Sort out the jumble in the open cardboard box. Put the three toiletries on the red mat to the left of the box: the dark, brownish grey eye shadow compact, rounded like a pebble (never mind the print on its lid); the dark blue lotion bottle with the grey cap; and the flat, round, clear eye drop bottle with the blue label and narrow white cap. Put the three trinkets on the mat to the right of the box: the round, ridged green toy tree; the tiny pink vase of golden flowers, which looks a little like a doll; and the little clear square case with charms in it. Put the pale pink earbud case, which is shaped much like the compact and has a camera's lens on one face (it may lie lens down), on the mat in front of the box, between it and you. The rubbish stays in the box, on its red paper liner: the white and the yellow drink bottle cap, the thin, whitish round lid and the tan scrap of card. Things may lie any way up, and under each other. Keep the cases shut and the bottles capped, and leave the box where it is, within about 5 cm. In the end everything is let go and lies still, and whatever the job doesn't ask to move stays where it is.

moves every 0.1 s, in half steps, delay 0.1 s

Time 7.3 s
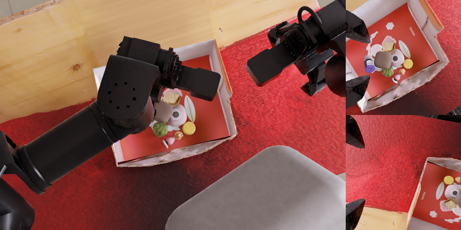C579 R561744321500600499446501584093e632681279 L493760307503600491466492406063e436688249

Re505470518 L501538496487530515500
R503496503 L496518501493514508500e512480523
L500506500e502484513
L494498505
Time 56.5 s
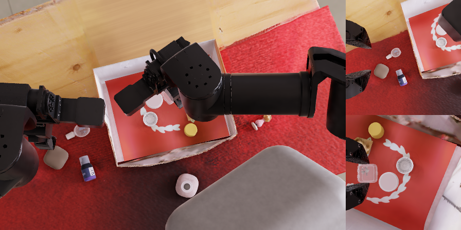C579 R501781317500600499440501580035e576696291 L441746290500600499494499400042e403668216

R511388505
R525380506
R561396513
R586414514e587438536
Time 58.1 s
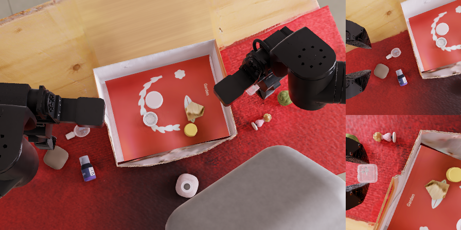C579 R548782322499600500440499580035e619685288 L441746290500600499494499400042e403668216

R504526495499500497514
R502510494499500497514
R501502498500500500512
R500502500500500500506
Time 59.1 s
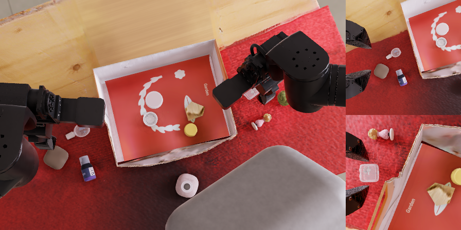C579 R549787321500600499440501580047e618686288 L441746290500600499494499400042e403668216

R500422506
R501400509
R510396509
R522402505
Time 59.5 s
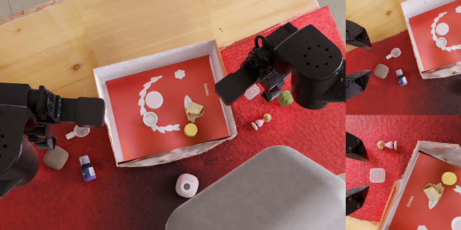C579 R549772320501600498440502580047e622681289 L441746290500600499494499400042e403668216

R527428502
R524450503
R516476503
R505490504
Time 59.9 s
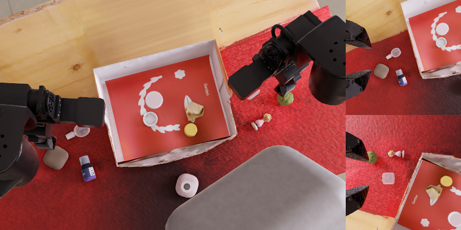C579 R554759320500600499440501580047e628675288 L441746290500600499494499400042e403668216

hold
hold
hold
hold
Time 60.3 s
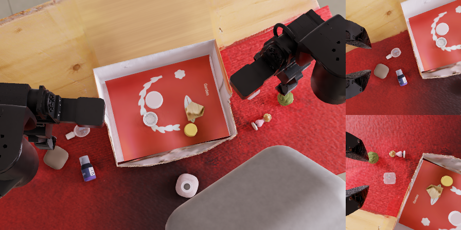C579 R554759320500600499440501580047e628674288 L441746290500600499494499400042e403668216

hold
hold
hold
hold
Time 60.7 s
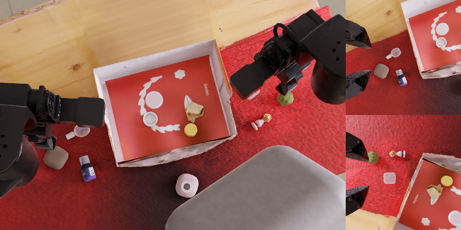C579 R554759320500600499440501580047e628674288 L441746290500600499494499400042e403668216

hold
hold
hold
hold
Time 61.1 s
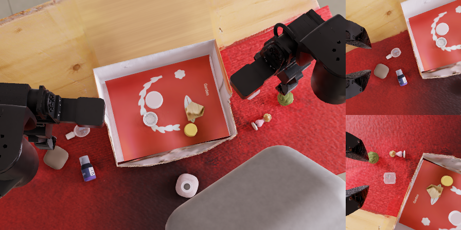C579 R554759320500600499440501580047e628674288 L441746290500600499494499400042e403668216

done
